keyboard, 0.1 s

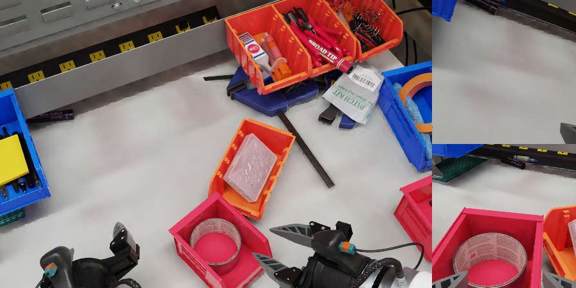R 78 734 330, -75 38 53, 58 1 81, 44. L -183 763 350, -10 49 87, 87 -39 31, 79. Camera 845, 0 82 57, 100 0 0

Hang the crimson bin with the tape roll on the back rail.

R> f2 w3 e1 x8
